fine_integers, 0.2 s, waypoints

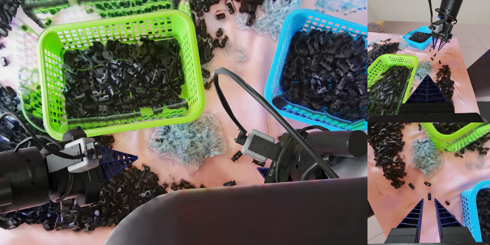R 242 -143 58, 20 39 -90, 89 -45 0, 31. L 252 90 154, 16 -87 -46, -98 -18 0, 0. Camera 139 13 1017, 19 -1 -98, -8 -100 0
24223,-14333,5794,-24297,-14909,-5642,3100,25220,9013,15413,17201,-14248,10417,0

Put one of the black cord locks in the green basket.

24536,-14179,5517,-24187,-15290,-5376,3036,25376,8593,15521,16815,-14561,10191,0
